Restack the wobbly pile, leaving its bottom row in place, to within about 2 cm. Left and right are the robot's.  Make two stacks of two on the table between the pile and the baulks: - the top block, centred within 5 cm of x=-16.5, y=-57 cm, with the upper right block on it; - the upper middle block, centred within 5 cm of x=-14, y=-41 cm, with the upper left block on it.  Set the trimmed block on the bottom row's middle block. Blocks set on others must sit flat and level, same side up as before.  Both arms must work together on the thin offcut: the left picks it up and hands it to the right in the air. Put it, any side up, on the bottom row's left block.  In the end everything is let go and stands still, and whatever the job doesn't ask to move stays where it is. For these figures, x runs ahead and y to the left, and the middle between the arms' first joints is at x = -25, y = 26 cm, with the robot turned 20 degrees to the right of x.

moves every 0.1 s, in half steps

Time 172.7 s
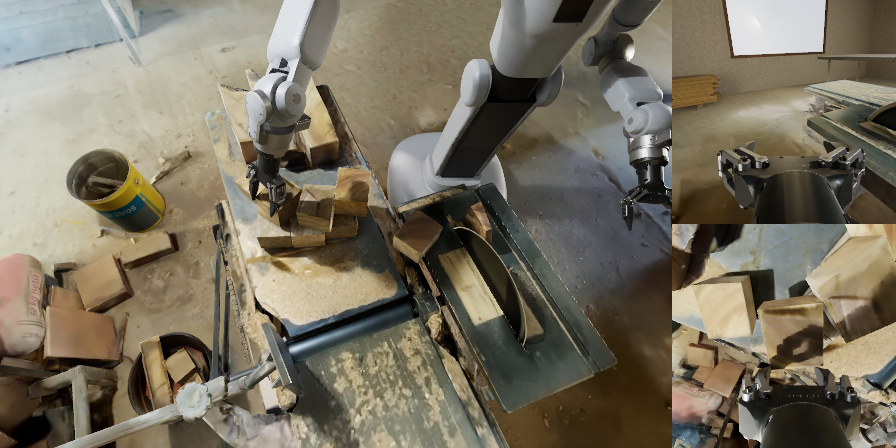C563 R454698360481595474575497433065e502591455 L693704340485531406401499515102e712694503

R500500496
R502500495
R505500491e510482483
R505502491e512478482
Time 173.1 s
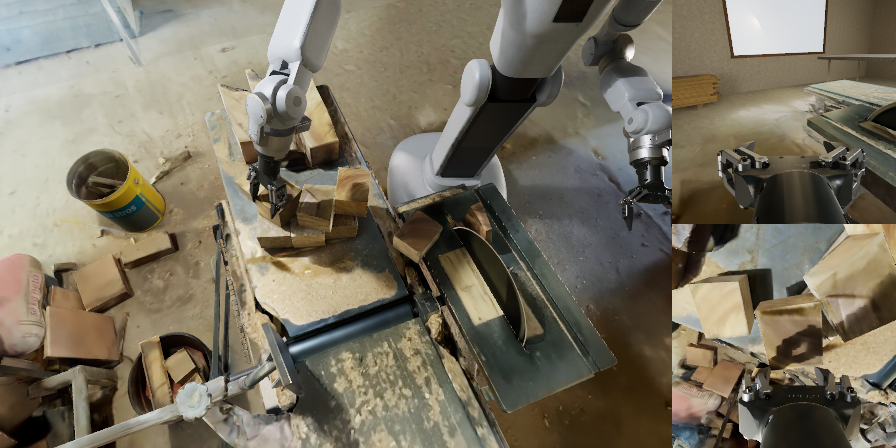C563 R455699358481595474575497433065e503590453 L693704340485531406401499515102e712694503

R502500495500500500507
R501502497500502500507
R503502497500502500509
R503502497500500500506
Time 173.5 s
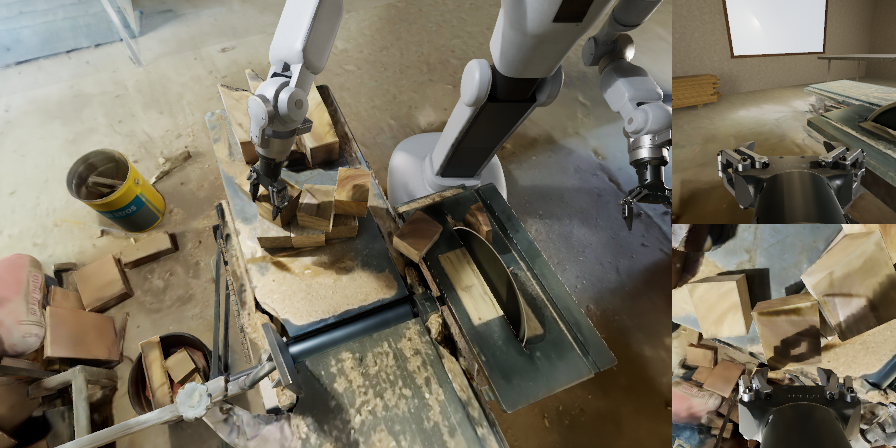C563 R455699358481595474574497433073e504588451 L693704340485531406401499515102e712694503

R503502497500500500508e510484487
R504500494498500501505e513480484
R501498497501500502507
R504502499500500500505
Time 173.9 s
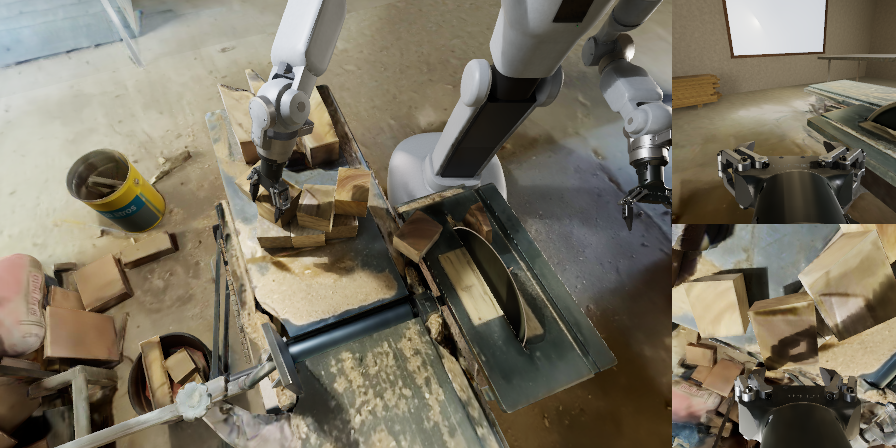C563 R456699357480595474574497433081e505586449 L693704340485531406401499515102e712694503

R502502499500500500507
R500502500500500500505
hold
hold
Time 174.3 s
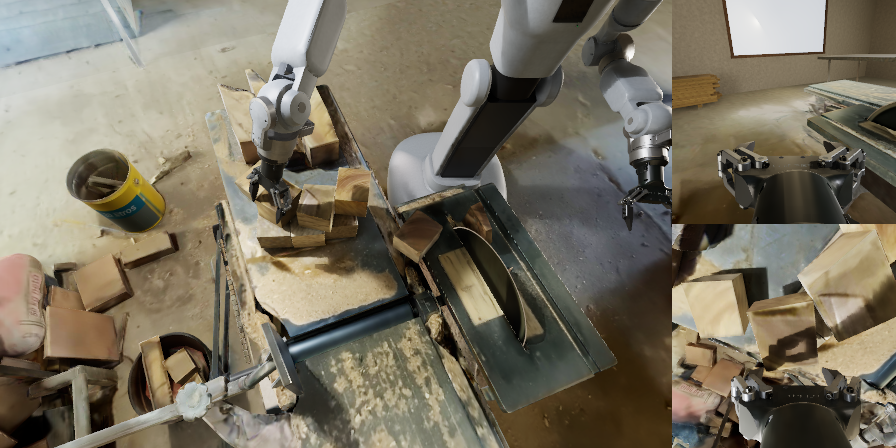C563 R456699357480595474574497433086e505586449 L693704340485531406401499515102e712694503

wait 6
R501500504503494497500
R502502506505486496500
R500502506507478495500
R502506510510474492500e539464446
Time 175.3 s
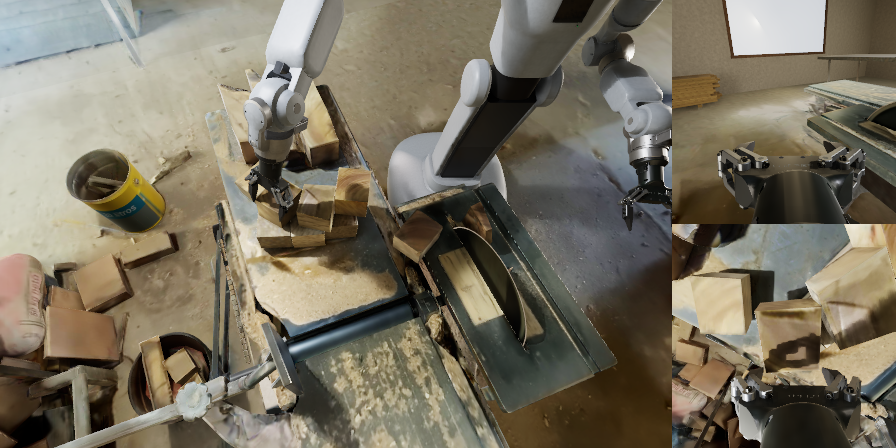C563 R458700357488596475582495444086e506585448 L693704340485531406401499515102e712694503

R501506513506484493500e541456447
R491502525508494503500
R503508525
R514510518
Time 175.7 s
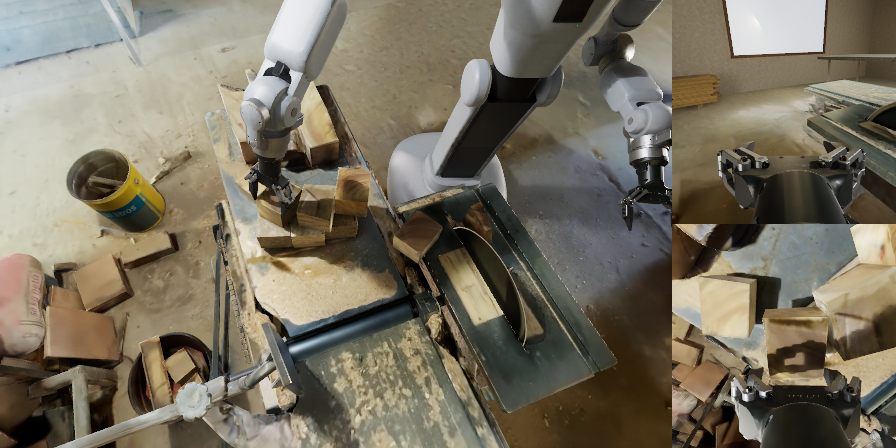C563 R458701361490597478585497448086e511580442 L693704340485531406401499515102e712694503

R512510519e510480498
R510510520e516476492
R504504511501500502476
R503502503500500500476
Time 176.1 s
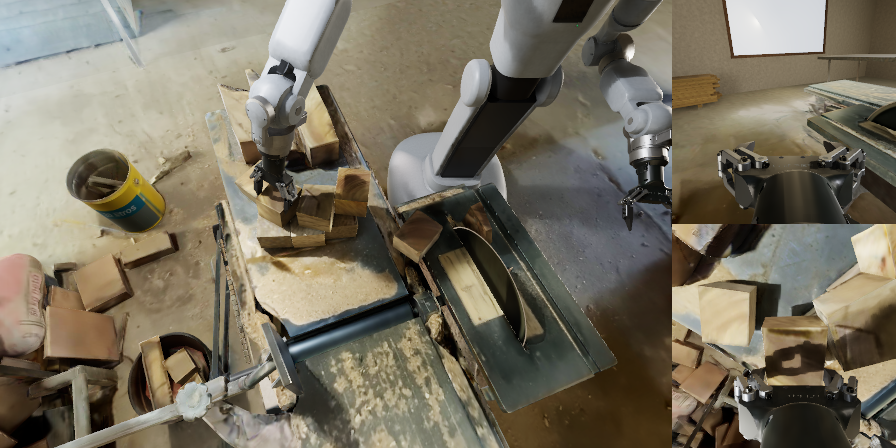C563 R459702363490597478585497448079e513577442 L693704340485531406401499515102e712694503

R501502502500500500483
R501502502500500500487e518488480
R498494501500500500487e521484477
R494488502500500500487
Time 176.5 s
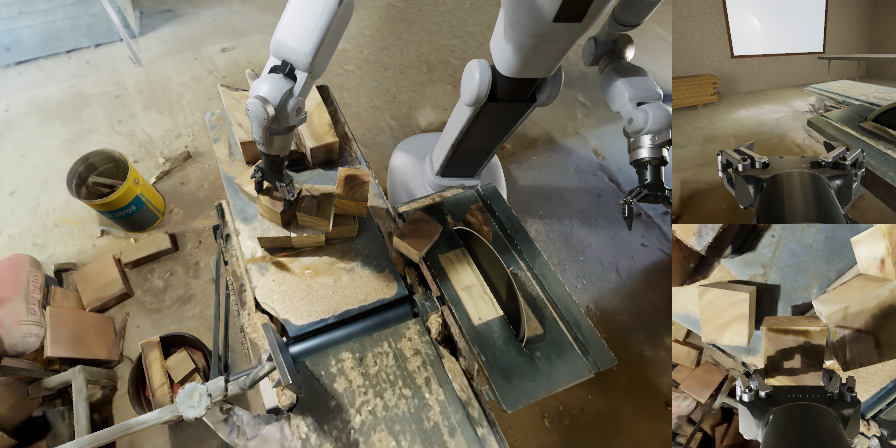C563 R460702363490597478585497448077e515575439 L693704340485531406401499515102e712694503

R487478499
R483468494e515488488
R482472492e519488482
R483476494
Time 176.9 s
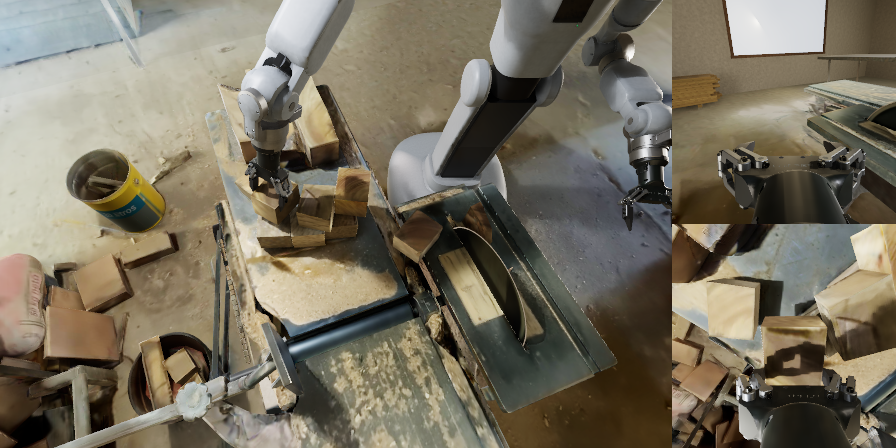C563 R457698363491597477585496448077e517573437 L693704340485531406401499515102e712694503

R490488497
R495494498
R497496499
R497496499
R499496498
R499496498
R499498498
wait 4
R499494498
R499492498
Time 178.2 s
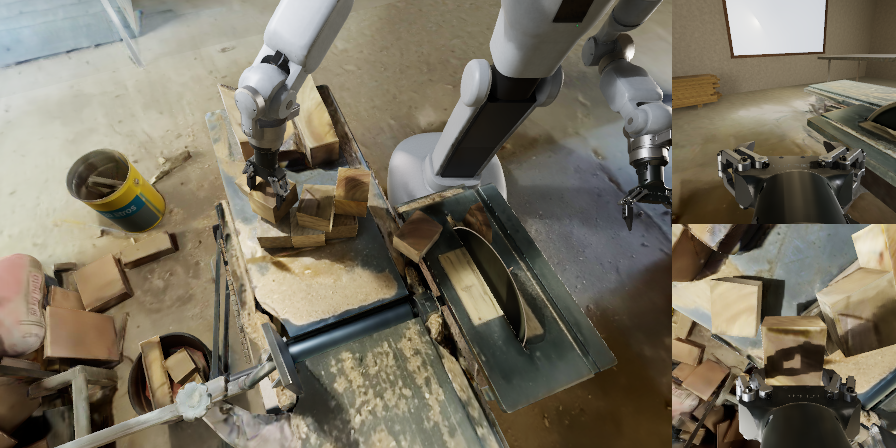C563 R456696363490597477585496448077e517573437 L693704340485531406401499515102e712694503

R493488509
R488486520502498499490e512486493
R479488539502496499490e510486498
R466490550503494501490
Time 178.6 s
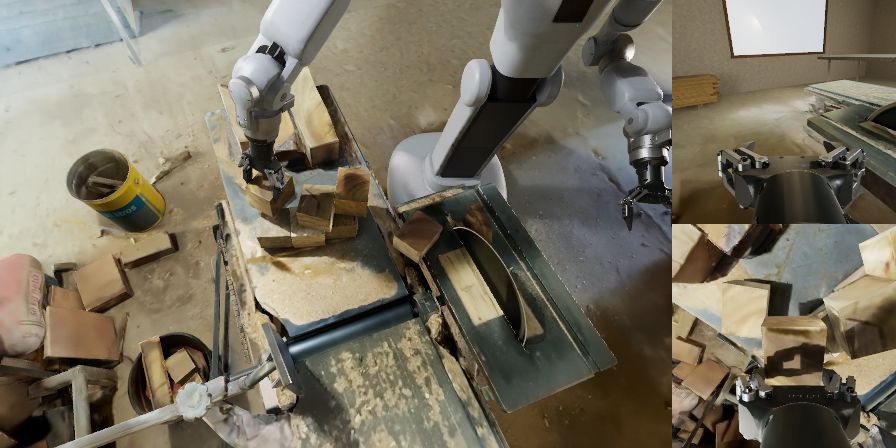C563 R453694368491597478587496450077e518571438 L693704340485531406401499515102e712694503

R464494557502494499490
R466500556501496497490
R466504556499496498490e498496507
R467504554499496498490e504496499
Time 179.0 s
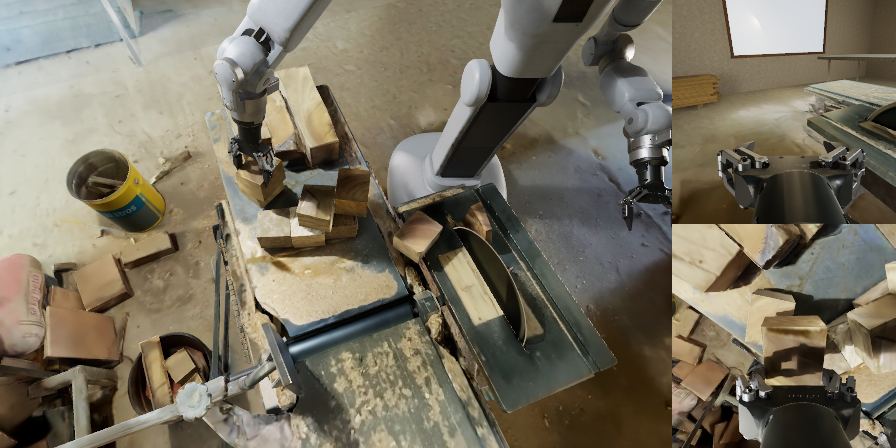C563 R447694378494597477589495454077e516570442 L693704340485531406401499515102e712694503

R477502539
R481506529503498501490
R482510524
R482512526500498500490e504506488
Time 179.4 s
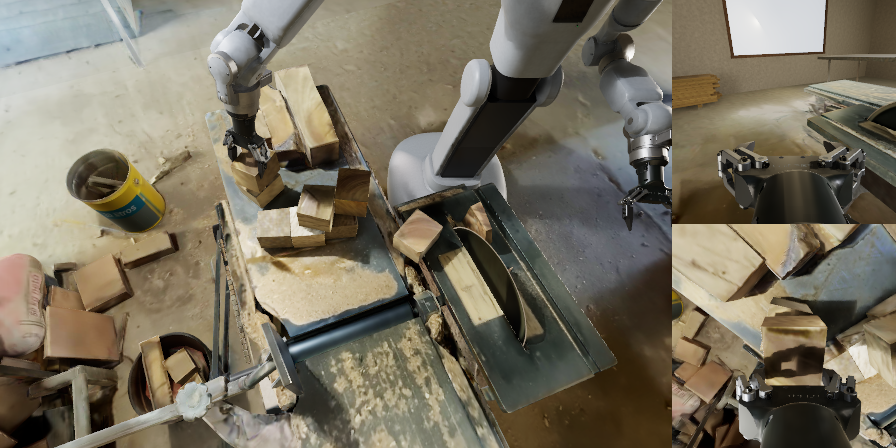C563 R443696385494597478590495456077e516571442 L693704340485531406401499515102e712694503

R490514517e506508478
R492516512
R495516509
R497514503
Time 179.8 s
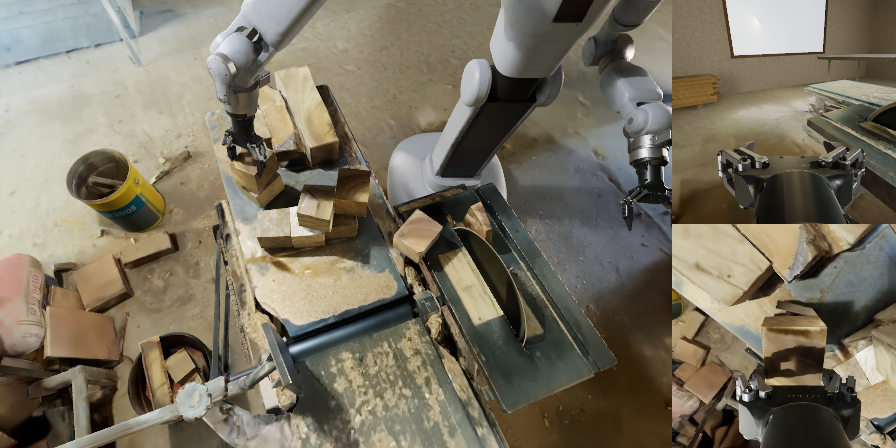C563 R442699387494597479590496457077e517572439 L693704340485531406401499515102e712694503

R498514501e505512481
R499514498e508512476
R497508503
R498506501
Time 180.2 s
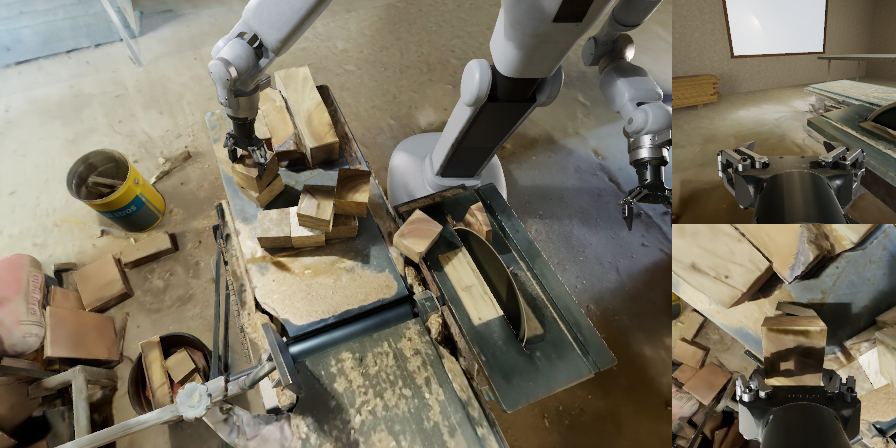C563 R442701387494597478590496456077e517573437 L693704340485531406401499515102e712694503

R499508498
R499508498
R499504498e505506485
Re506506487
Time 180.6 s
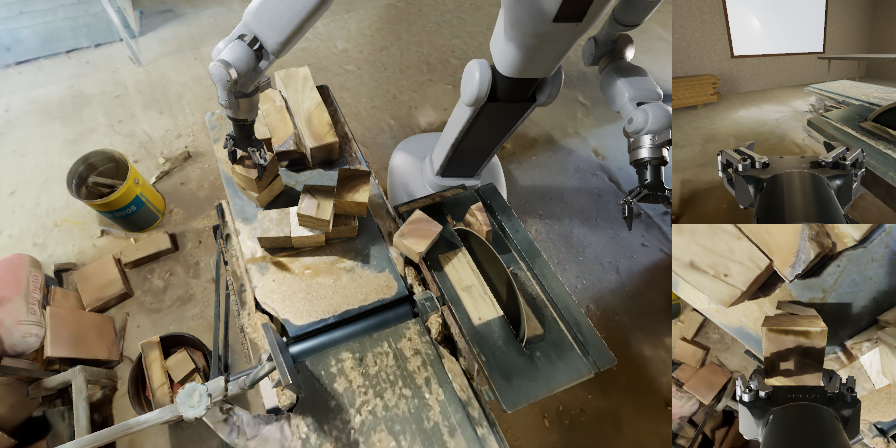C563 R442702387494597478590496456077e518574436 L693704340485531406401499515102e712694503

hold
hold
hold
R502502499499498498526
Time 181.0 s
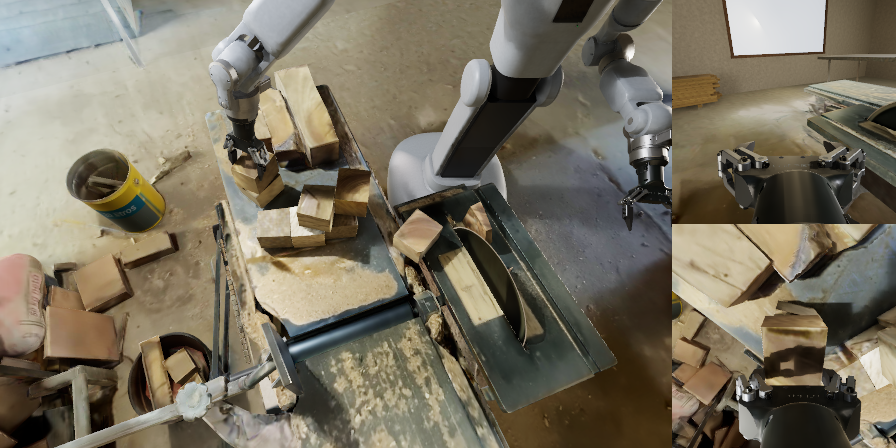C563 R442702387494597478590496457079e518574435 L693704340485531406401499515102e712694503

R502500499499498498526
R497500503502500499521
R499502503503500501507
R500488504e513492489
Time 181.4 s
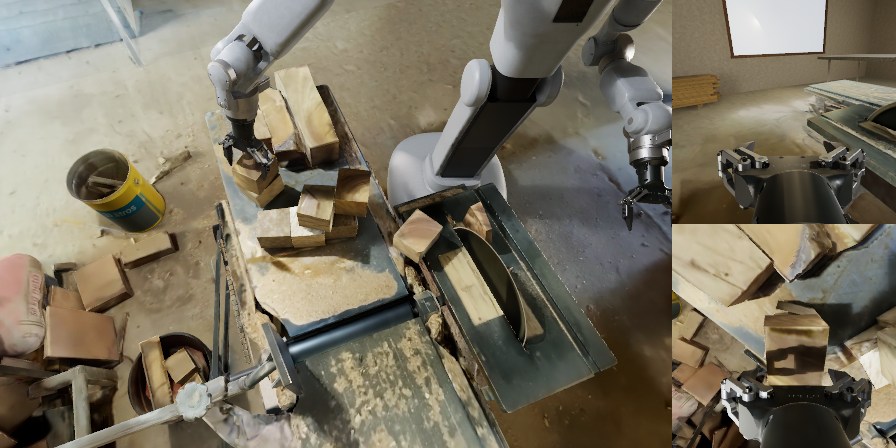C563 R442702387495597478590495457102e519574434 L693704340485531406401499515102e712694503

R504472505e518482491
R508456503503498501500
R516452498504496499500
R533456485506492498500
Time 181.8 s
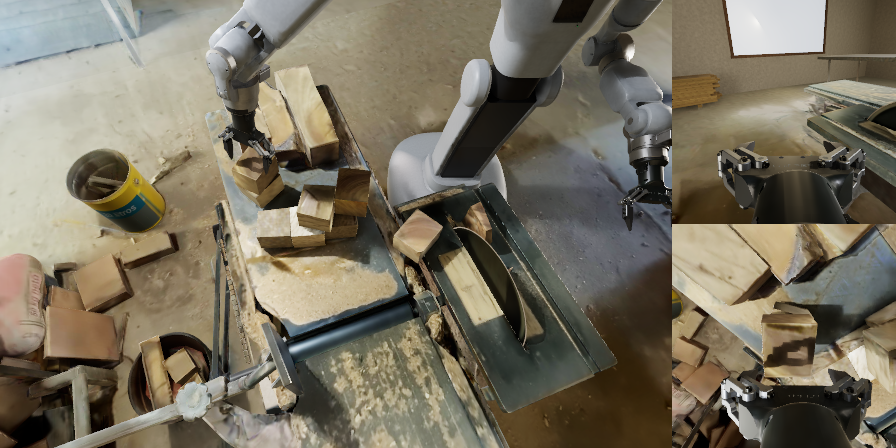C563 R445694386496598480591496459102e523570433 L693704340485531406401499515102e712694503

R544464476508490499500
R555474470507490497500e547482462
R558480466507490497500e550488457
R554488472511490500500
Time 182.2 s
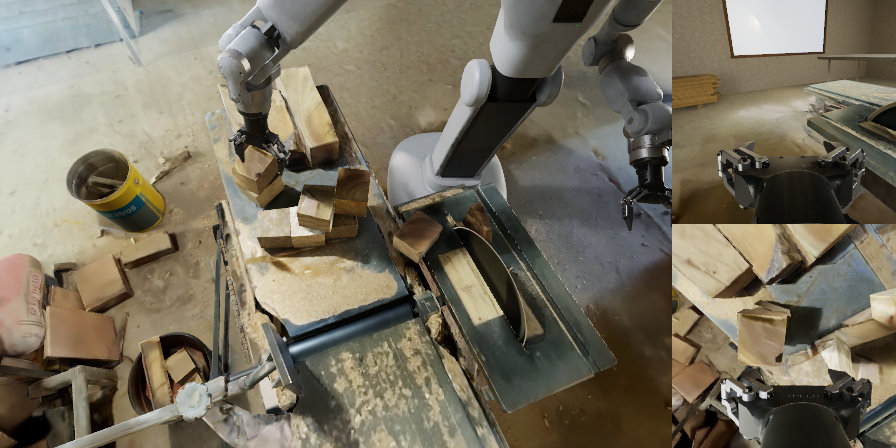C563 R455688380499599485594496466102e531566427 L693704340485531406401499515102e712694503

R555490472510490498500
R560492468507488497500
R558494466507488497500
R560498466509488496500e550508457
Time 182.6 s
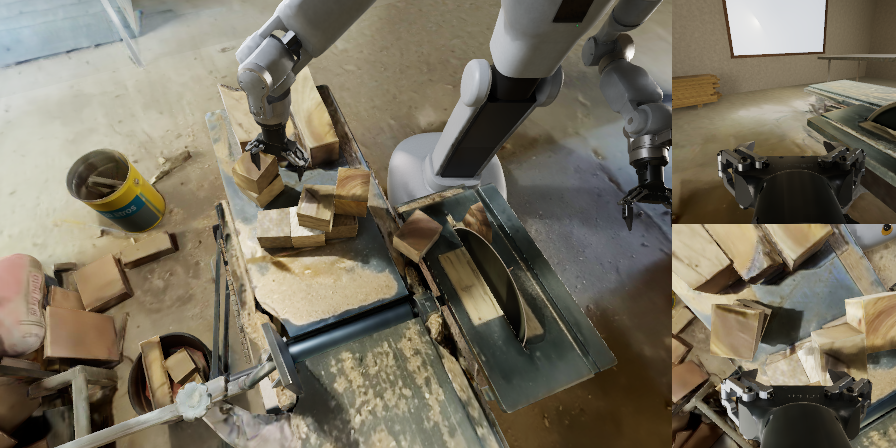C563 R468686373502599490596495473102e539565421 L693704340485531406401499515102e712694503

R557500465508490499500e556512452
R551502467509490501500
R550504474508490499500
R533504480506492500500
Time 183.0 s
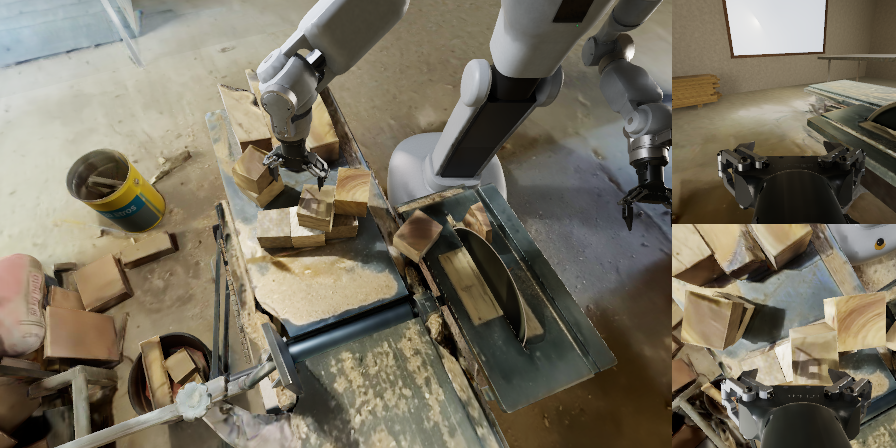C563 R478686367503600496598496479102e547567414 L693704340485531406401499515102e712694503

R528508483504494499500e531518470
R525512486504494499500e532524468
R518512491507494502500
R515506490504496500500
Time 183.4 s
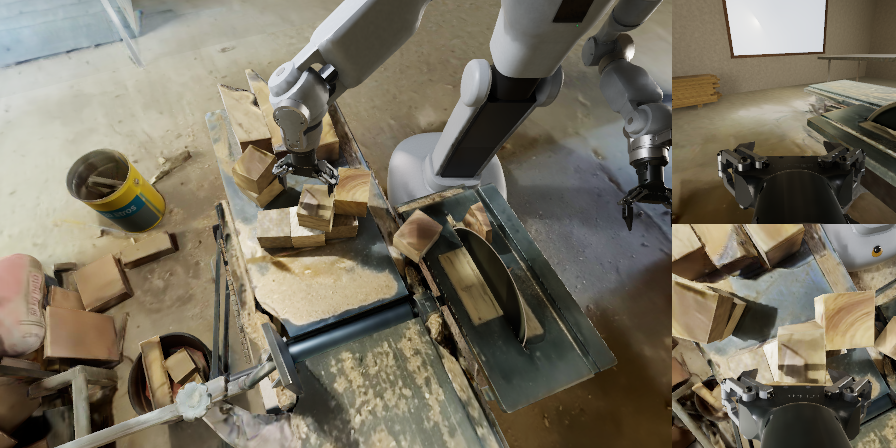C563 R483688364505600498598495483102e552570409 L693704340485531406401499515102e712694503

R513506490
R510508494503498501500
R506512498e515518483
R506512498502498499500e514522481
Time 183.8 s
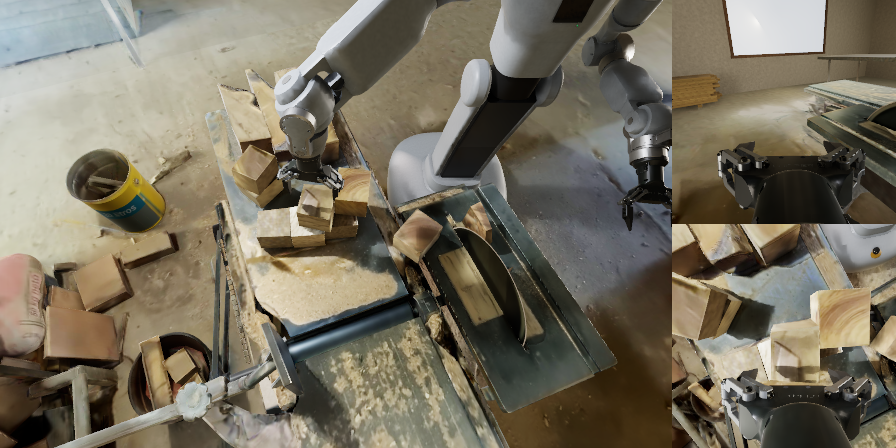C563 R485690362505600499599495484102e554572407 L693704340485531406401499515102e712694503

R501512502
R500510500503498501500
R501508497
R499504498
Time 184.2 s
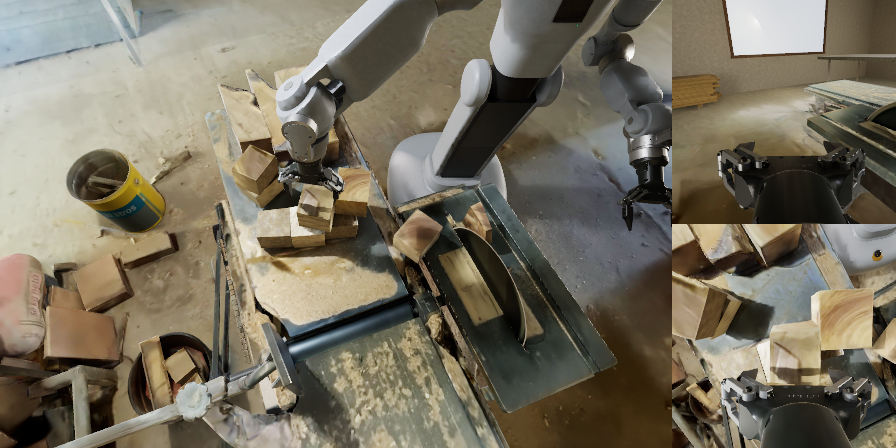C563 R485692362505600501599496485102e555574406 L693704340485531406401499515102e712694503

hold
hold
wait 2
R503516501
R504530499500498500500
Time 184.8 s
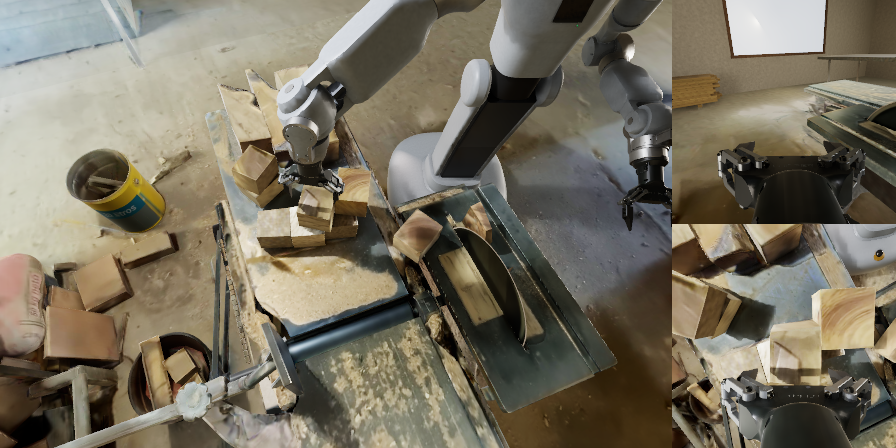C563 R485693362504600501599496486102e555575405 L693704340485531406401499515102e712694503

R504544500
R501548502
R501544504
R500536500
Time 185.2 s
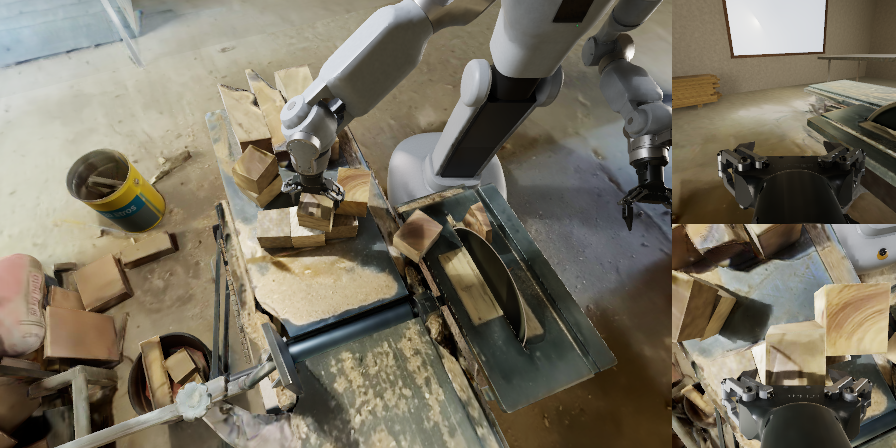C563 R486702362504600501599496486102e554580404 L693704340485531406401499515102e712694503

R500526500
R498522501
R500512500500500500466
R500506500500500500466
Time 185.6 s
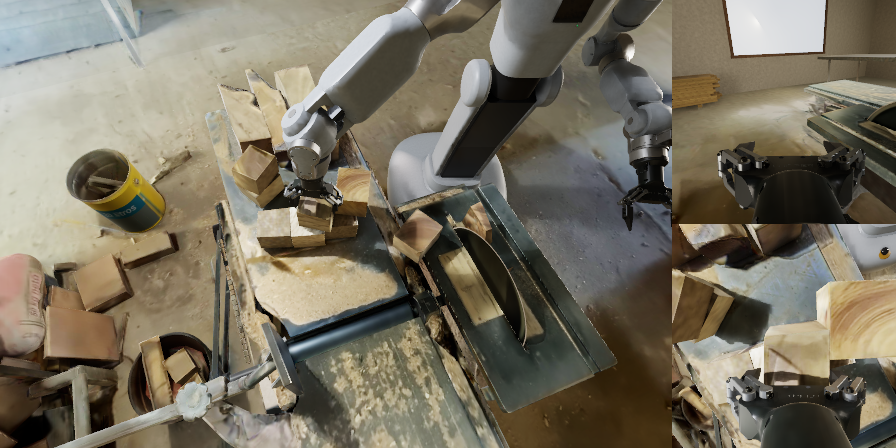C563 R486706362505600501599496486088e553582403 L693704340485531406401499515102e712694503

R499500498500500500475e506508493
R497500499500500500487e506508493
R496490500500500500486
R494482500500500500486
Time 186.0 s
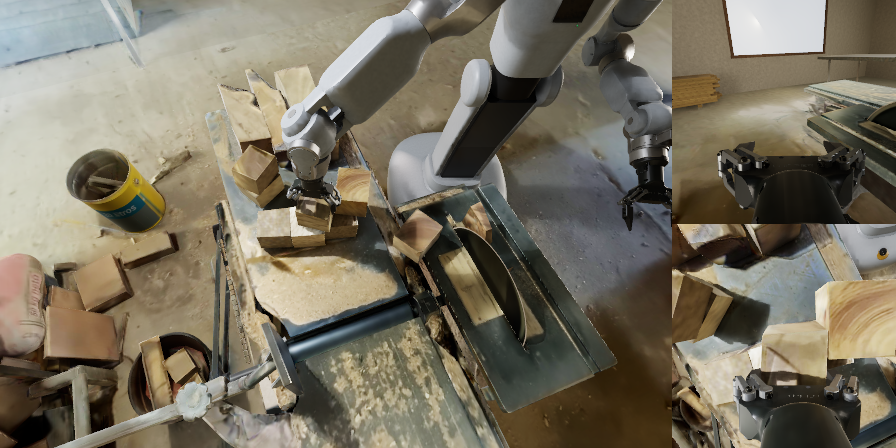C563 R486705362505600502599495486083e554582403 L693704340485531406401499515102e712694503

R486466501
R480454499
R484468498
R492486497
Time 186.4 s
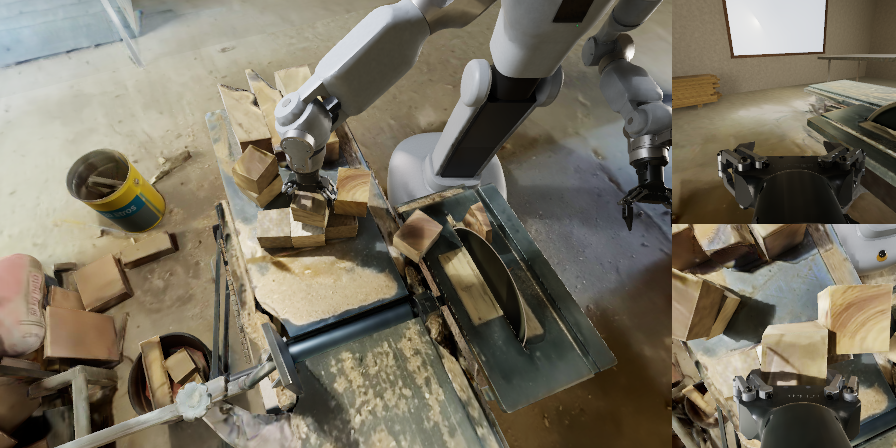C563 R484700362505600501599495486083e553580404 L693704340485531406401499515102e712694503

R497496499
R498496501
R498496501
R497496499
R497496499
R497496499
R497496499
R497496499
R497496499
R497496499
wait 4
R499494503498492501490
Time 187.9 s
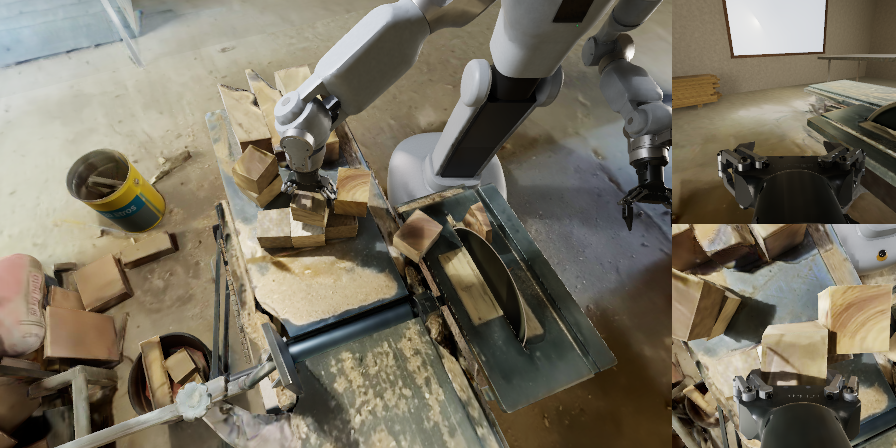C563 R484699362505600501599495488083e553579404 L693704340485531406401499515102e712694503

R498486505497486499490
R495474519499476496490
R489466528497468497490
R485464538497468499490
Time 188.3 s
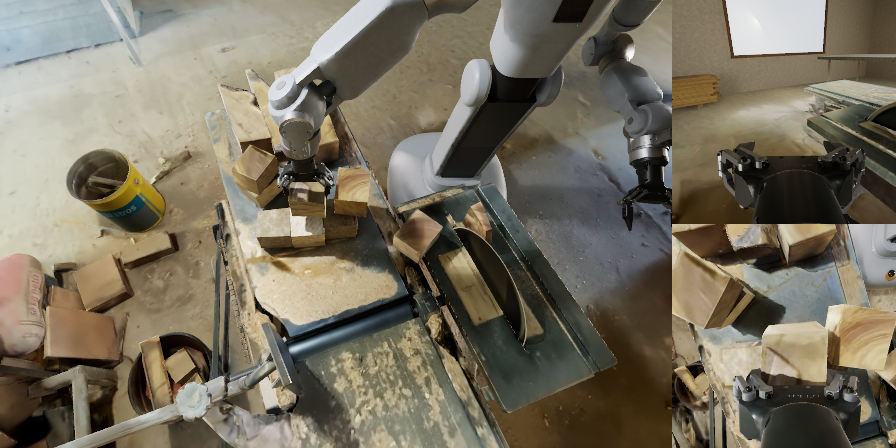C563 R482693366506600500600494508083e553575407 L693704340485531406401499515102e712694503

R490466540497466497490
R491470542497464497490
R490472545497466497490
R494476545497466499490e486462531
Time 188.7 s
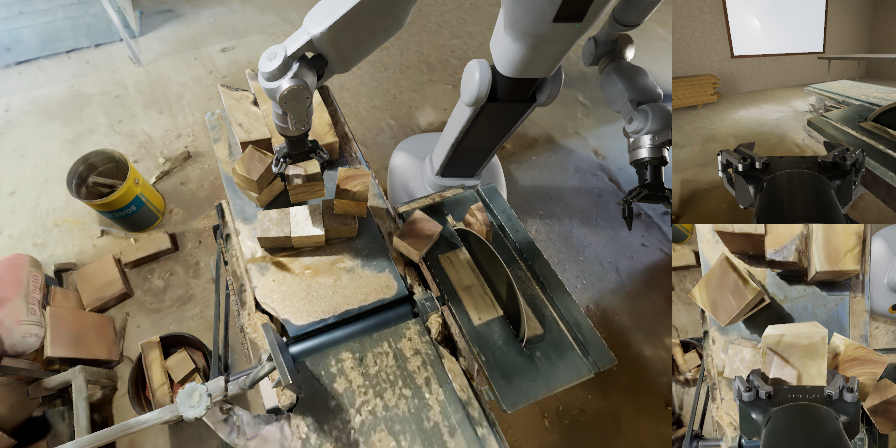C563 R479687374507600500593494535083e551568411 L693704340485531406401499515102e712694503

R493480543497464499490e487462533
R500488539495464498490
R501494540497464499490
R502504544498466501490
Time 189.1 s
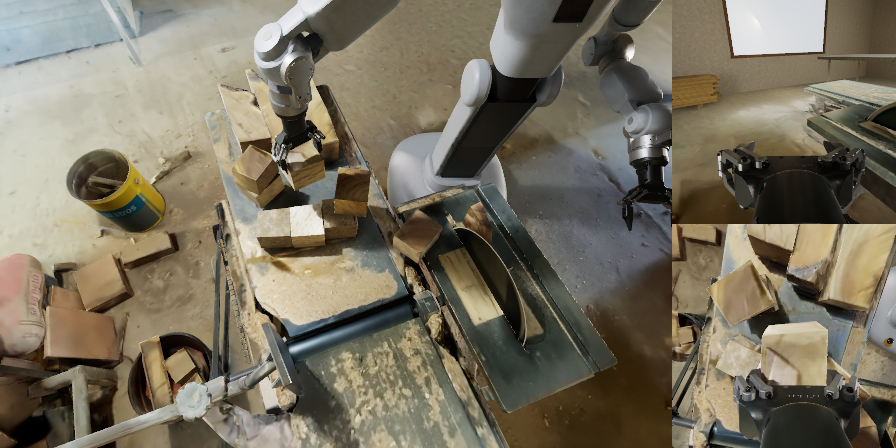C563 R478685381507600499580495560083e550562416 L693704340485531406401499515102e712694503

R503510540498466501490
R508526542500464500490
R510536537501464502490
R516554535503470503490e489500504
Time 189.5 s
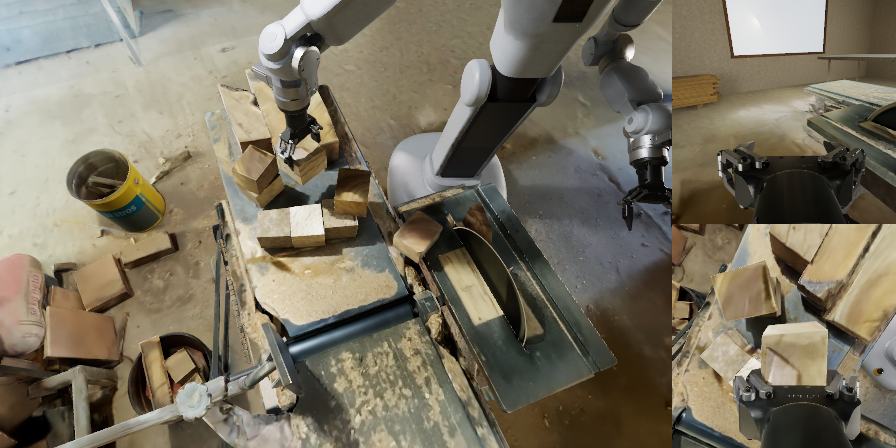C563 R478690389505600501561497579083e550562416 L693704340485531406401499515102e712694503

R518562529503472503490e483502507
R527568513500478500490
R526570511503482501490
R524574512505486502490e479520495
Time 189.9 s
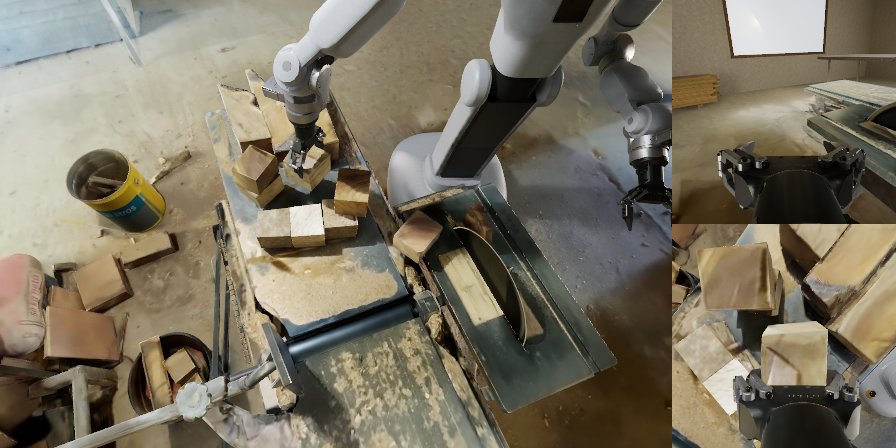C563 R481703392502600503548497588083e548565415 L693704340485531406401499515102e712694503

R520572507505488502490e466516507
R519544499499494498490
R514538499501496497490
R509542501502496499490e472516507
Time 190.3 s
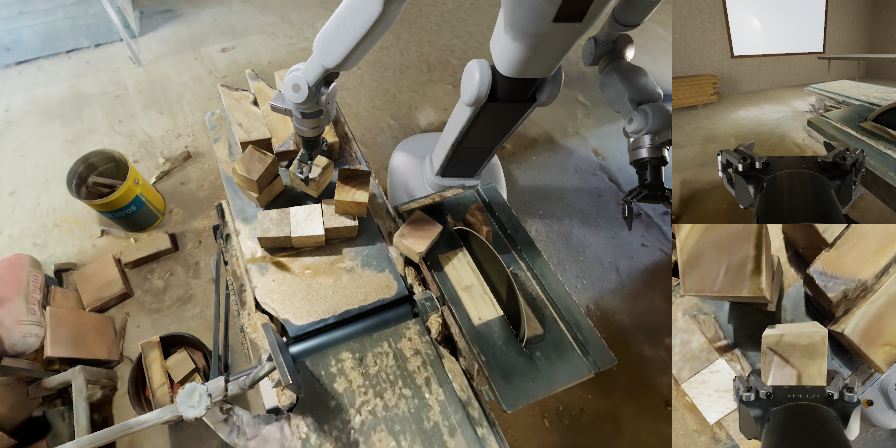C563 R484713392501600504544496590083e544568415 L693704340485531406401499515102e712694503

R509540501503496501490e468510512
R507530497
R506526493500496500490
R504526500
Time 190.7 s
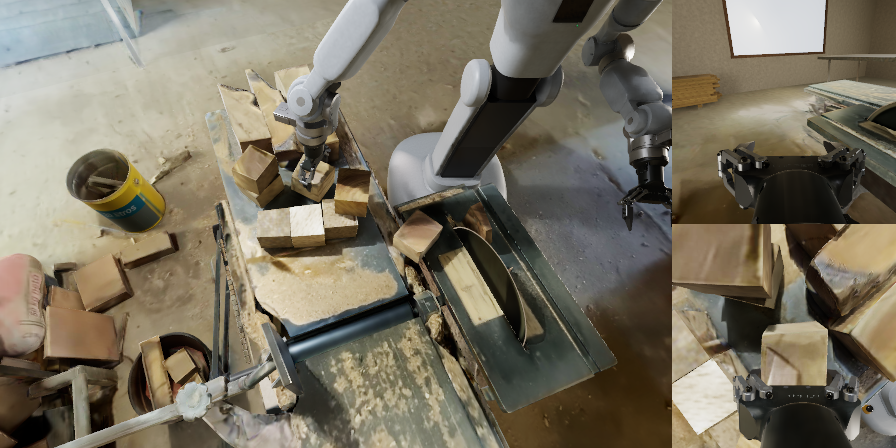C563 R484719392500600505542496591083e540570416 L693704340485531406401499515102e712694503

R504516500e477504513
R502514499e473500519
R502514495
R505514496
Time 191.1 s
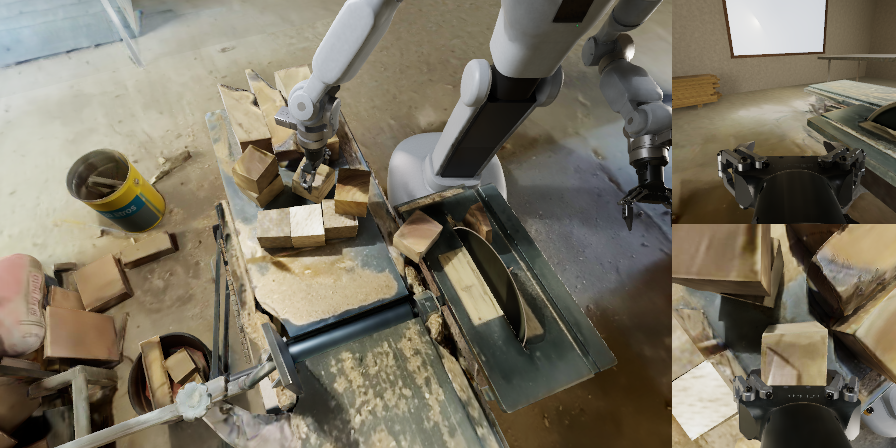C563 R485721392500600505542495591083e537571418 L693704340485531406401499515102e712694503

R502512499
R503512501
R500514500e482506509
R502514499e481504512
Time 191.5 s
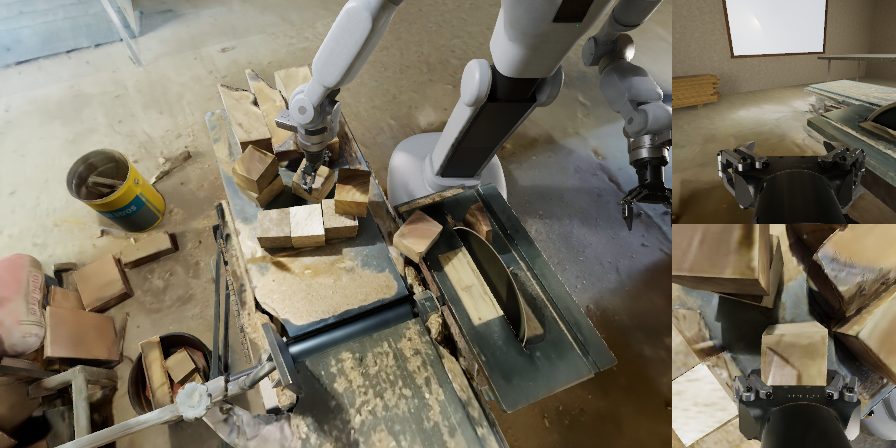C563 R484724393500600506541495591083e535572418 L693704340485531406401499515102e712694503

R503506497
R505502496
hold
hold
hold
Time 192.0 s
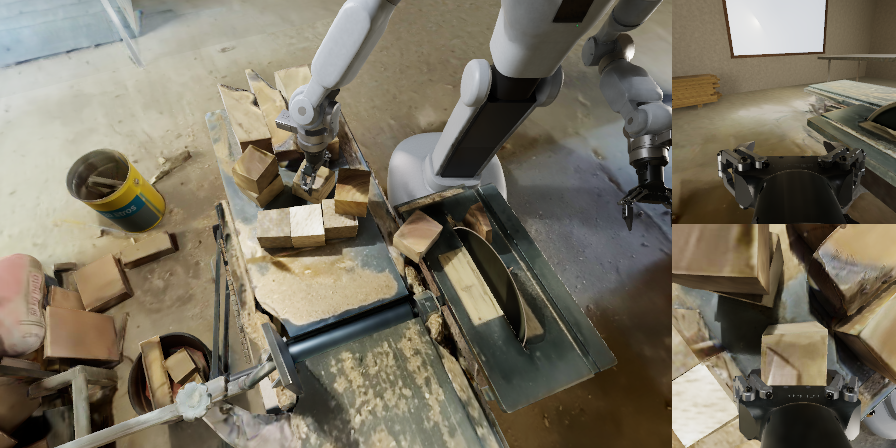C563 R485724392500600505541495591083e534572419 L693704340485531406401499515102e712694503

R502502499500500500521
R502500499500500500521
R502500499499500498517
R503502501499500498505
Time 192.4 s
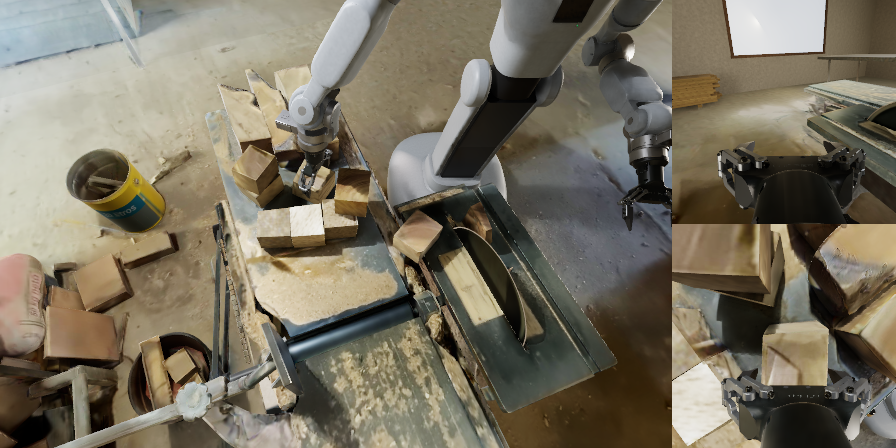C563 R485724392500600505541496591102e534572419 L693704340485531406401499515102e712694503

R501488502
R501472502
R501444502500504500500
R503424501500508500500
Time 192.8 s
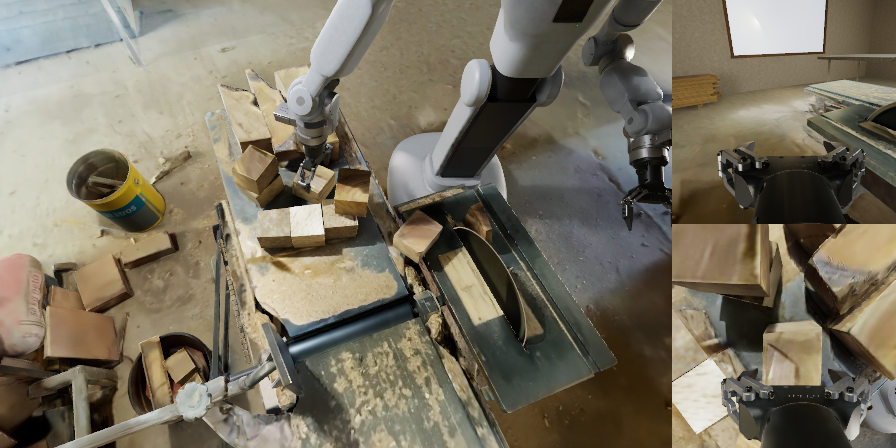C563 R485716392501600505543495590102e535567422 L693704340485531406401499515102e712694503

R508416493497522499500
R516420492496532500500e516442541
R522434489496534500500
R525444488497534497500
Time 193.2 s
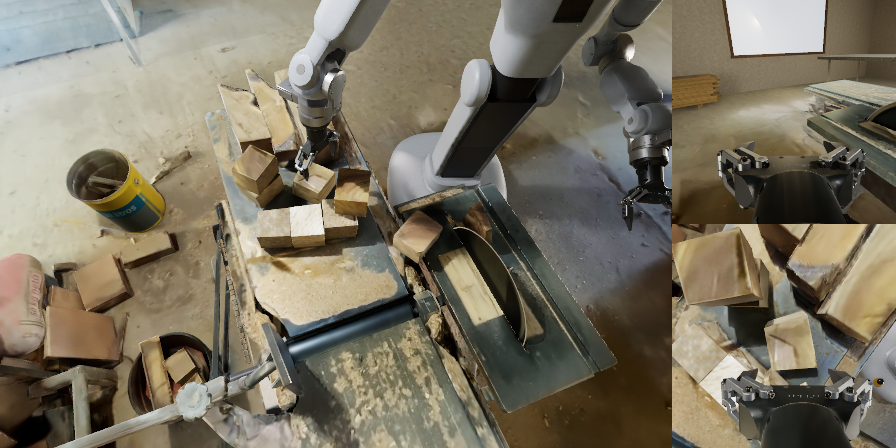C563 R488701390502600502562497578102e539556429 L693704340485531406401499515102e712694503

R526454490497534497500
R525460488495534498500
R528466489497534497500
R527468487497534497500
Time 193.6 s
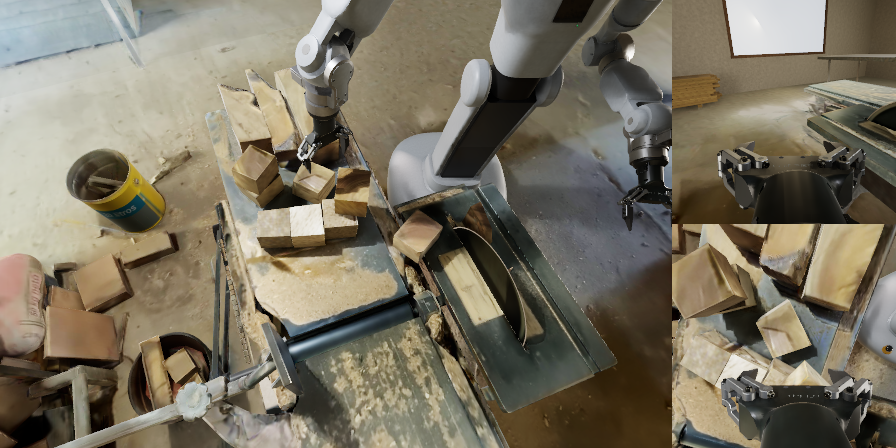C563 R493693387504600498581498559102e543550433 L693704340485531406401499515102e712694503

R530472484495534498500
R532476483495534498500
R533480485495534498500
R532484483495534498500
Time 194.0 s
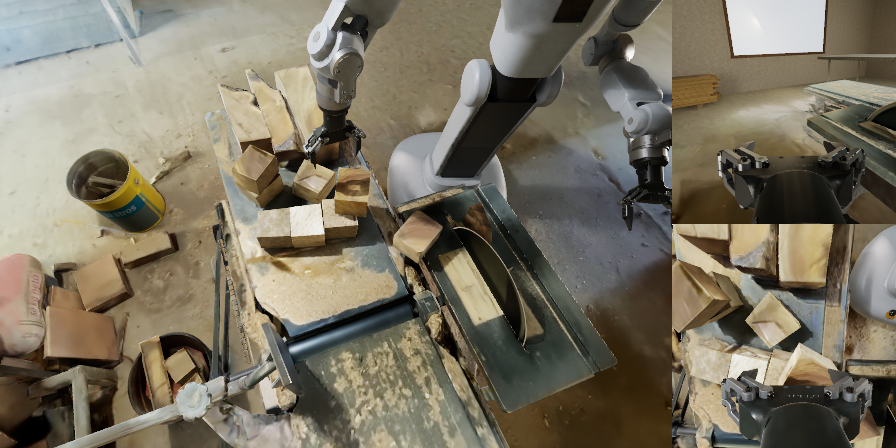C563 R499688384504600492593499536102e547546436 L693704340485531406401499515102e712694503

R532488483496534495500
R532490483496532495500
R529496482495532498500
R531502481495534498500
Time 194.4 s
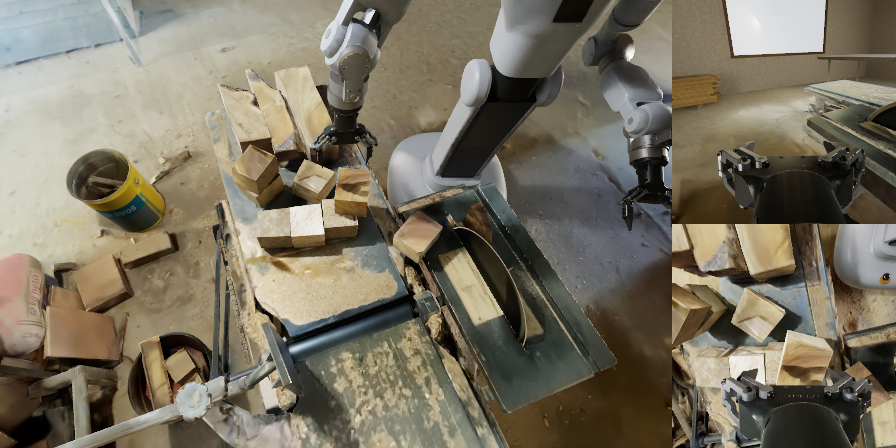C563 R504686380503599487599498511102e550544437 L693704340485531406401499515102e712694503

R522504491499518498500
R517510493499512498500e494500502
R514514492497518499500e492504501
R519516493499518496500
